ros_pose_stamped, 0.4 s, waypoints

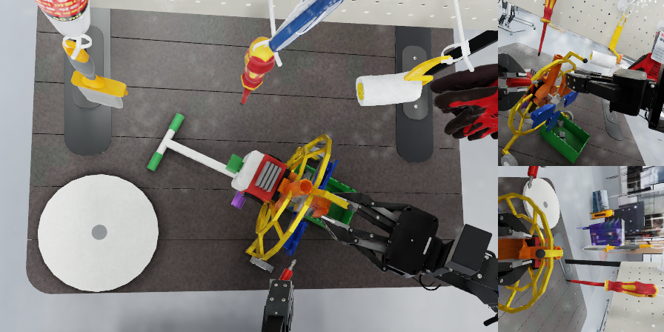R 463 -32 208, 42 84 -35, 89 -45 -1, 25. L 361 48 217, 90 -22 -36, -42 -37 -83, 11. Camera 446 212 856, 12 -19 -98, -1 -98 19
right_pose: {position: {x: 0.4627, y: -0.0320, z: 0.2083}, orientation: {x: -0.701, y: -0.431, z: -0.483, w: 0.301}}
right_gripper: {position: 0.0253}
left_pose: {position: {x: 0.3610, y: 0.0480, z: 0.2173}, orientation: {x: -0.649, y: 0.511, z: -0.513, w: 0.233}}
left_gripper: {position: 0.0111}

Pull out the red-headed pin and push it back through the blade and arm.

right_pose: {position: {x: 0.4636, y: -0.0325, z: 0.2355}, orientation: {x: -0.696, y: -0.431, z: -0.489, w: 0.301}}
right_gripper: {position: 0.0143}
left_pose: {position: {x: 0.3850, y: 0.0299, z: 0.1870}, orientation: {x: -0.704, y: 0.435, z: -0.523, w: 0.205}}
left_gripper: {position: 0.0000}
